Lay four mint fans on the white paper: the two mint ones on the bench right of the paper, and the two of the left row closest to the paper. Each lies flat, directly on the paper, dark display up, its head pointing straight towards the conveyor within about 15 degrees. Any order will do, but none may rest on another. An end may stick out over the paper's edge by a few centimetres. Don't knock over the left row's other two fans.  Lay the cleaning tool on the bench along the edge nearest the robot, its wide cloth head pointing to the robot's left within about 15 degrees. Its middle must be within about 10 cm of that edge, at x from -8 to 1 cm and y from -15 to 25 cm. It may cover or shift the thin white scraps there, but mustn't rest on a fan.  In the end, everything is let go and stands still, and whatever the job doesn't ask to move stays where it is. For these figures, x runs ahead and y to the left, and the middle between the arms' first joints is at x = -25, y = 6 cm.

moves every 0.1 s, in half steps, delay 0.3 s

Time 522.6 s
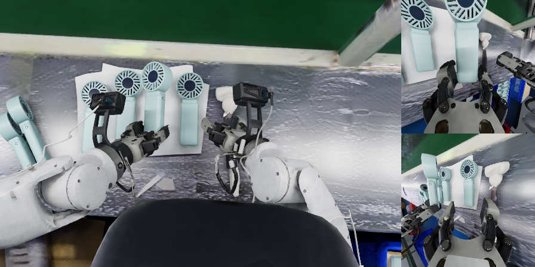C580 R515733297457570556586552501061e581706199 L479730292543574551587450499048e383667228

R501514484499498482500 L496514496501500524490
R494504494 L498504500501494514490e528382655
R507514488499498484500 L498512500502492526490e571352708
R517526477498498470500e481504489 L480524505507494544490e608348718
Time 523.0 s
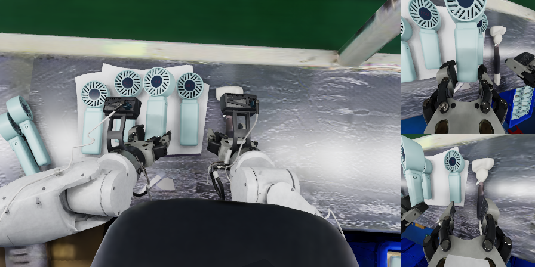C580 R519737293476579556596528503061e582706203 L479734291529581552595469496048e388670236

R511522481501498478500e473506480 L451528515509494550490e601370672
R503520478497498490500 L433532522511494553490e594394632
R509520479497498490500 L438528528513496545490e580426589
R509520481499498490500e482502469 L467518522510502529490e557462551
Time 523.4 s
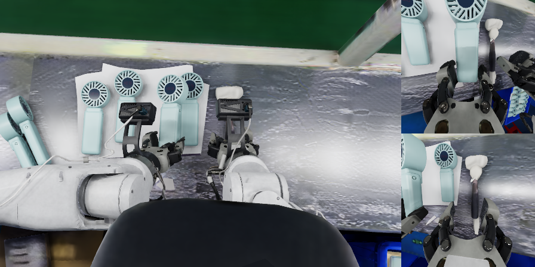C580 R522739291486581557599514504061e581706202 L486736287527583549595470499048e395660254

R507518484500500492500e474502464 L491512509505502514490
R505516484498502496500 L498510502502500508490
R505512488498500496500 L498512498500500506490e529488518
R505510492498500496500 L500510498500500506490e533482522
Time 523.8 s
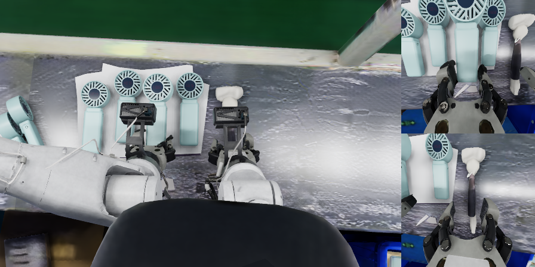C580 R523742288492582557600507505061e578706198 L479741290505584554600494500048e408649271

R505510492498500494500e478500475 L498506504502500508490
R505512490e474500472 L498508504502500506490
R501510488498500498500 L498508500e529482516
R502506494 L500504498e525480514
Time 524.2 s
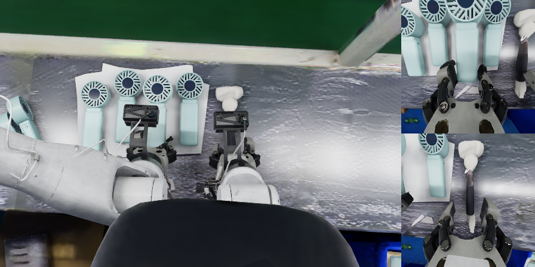C580 R525744287495582556600504504061e576707195 L478743289501584554600498500048e413647274

R498502496 L500498506
R498502496
hold
hold
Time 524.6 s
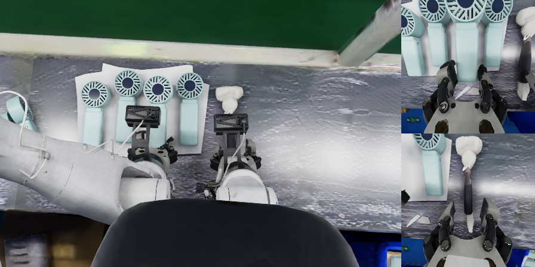C580 R525745285496583556600502504061e574707192 L478744289500584554600500500048e417645276

hold
R498520506 L496526498500502502490
R497538514 L494554496
R501546516 L492560493
R501540518 L494552494e541504512
R501532516e480502503 L496528498e543486517
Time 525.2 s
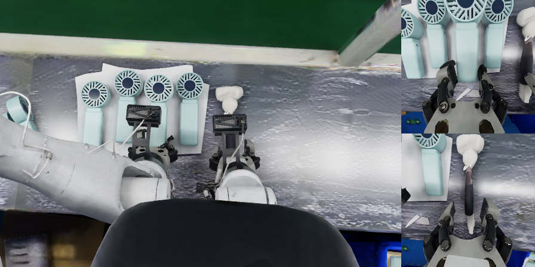C580 R525748286496583556600502505061e574707192 L478747290500583555600500499048e419646276

R501528514e480502501 L496506502
R500516508498502500460 L498498504500500502515
R502508502498502500460 L500502500498500500515e523484509
R500474506500502500460 L500466496500500500513e515458511
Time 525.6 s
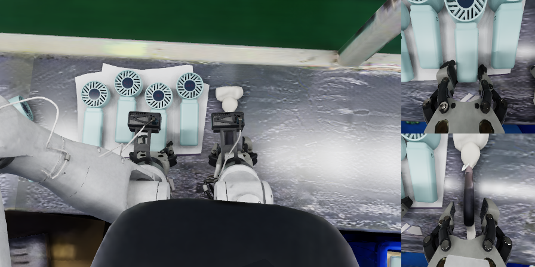C580 R525756289496583556600502505061e572707193 L477755289500584554600501499048e425648278

R500450508500502500470 L498430492
R499434514502500502472 L501416482500500500509
R499434512502500502472 L503420478500500498509
R499460510502500500472 L505452484498500498506e506454506
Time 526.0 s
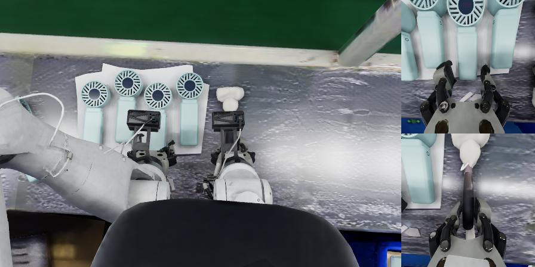C580 R525755289497584554600501504028e571707193 L477751289499584554600502499061e427643279

R496482508e490500501 L504484492e516470505
R498496502e492500496
L496502496
L498502496
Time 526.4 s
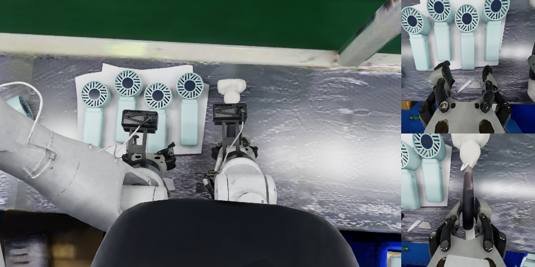C580 R525746290497583555600501504028e570707196 L477739286499584554600501499070e425634279

L498502496
L500502496
hold
hold
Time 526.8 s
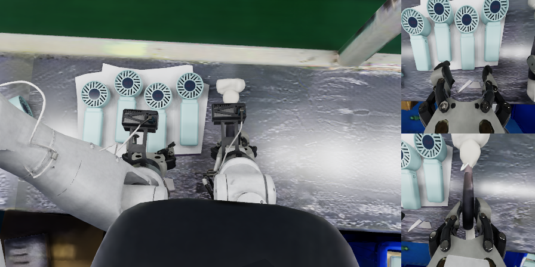C580 R525745290497583555600501504028e569707195 L477738286499584554600502499070e426633280

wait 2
R507500486500484500490
R514502471500466500490
R524504464502460498490
R524504464502462498490
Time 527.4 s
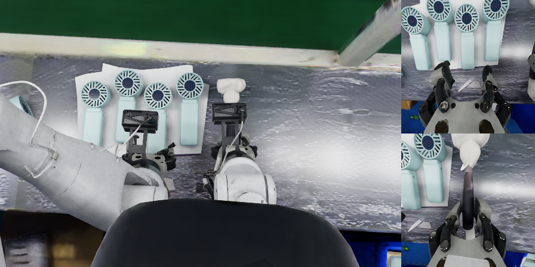C580 R525745290495583555600502506028e571707195 L477739285499584554600502499070e426633280

R522502465500460498490
R524502464500460498490
R526502466502462500490
R524504464500462500490
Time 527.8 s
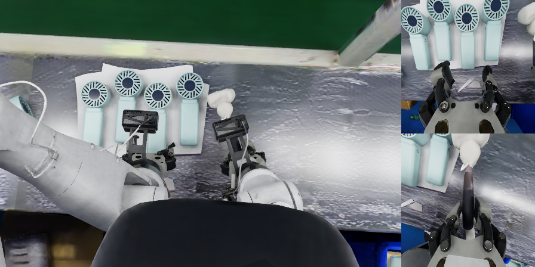C580 R528745284480583552594502534028e584704191 L477739285499584554600502499070e426633280

R524504462500460498490
R524502464502460498490
R524504464500460498490
R524504464500460498490
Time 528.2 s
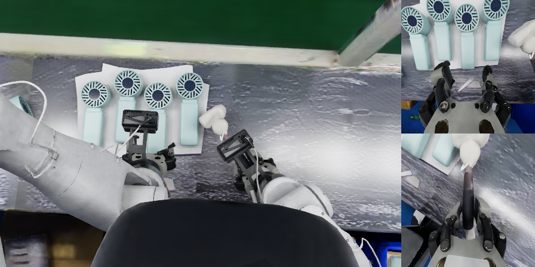C580 R531746277466583544581502559028e598698188 L477739285499584554600502499070e426633280

R524504466502460498490
R524504464500460498490
R524504462500462498490
R524506464500462500490
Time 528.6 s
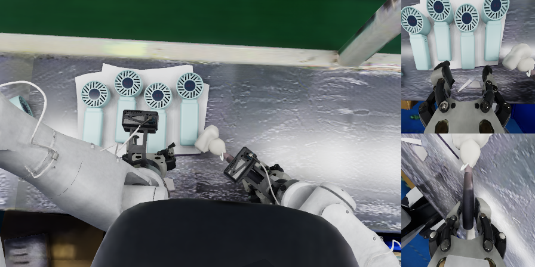C580 R535746271455583533560501580028e610689189 L477739285499584554600502499070e426633280

R522510465500460500490
R524512466500460498490e523474511
R520524475500464498490e513488515
R517536481500466498490
